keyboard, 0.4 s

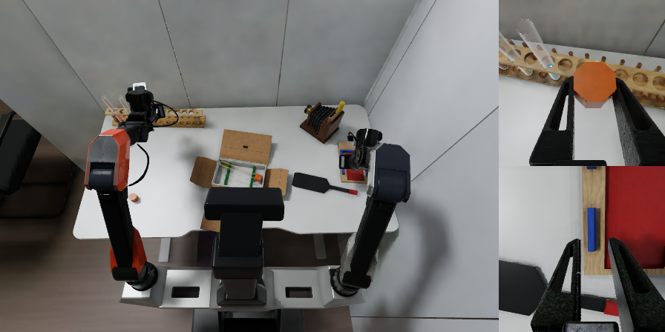R 364 916 503, 3 90 42, 100 0 -7, 19. L -373 785 682, -19 50 84, 98 4 20, 28. Camera 986, -1 88 48, 100 1 0

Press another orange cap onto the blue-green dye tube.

L> a9 r8 w14 i1 e2 x28
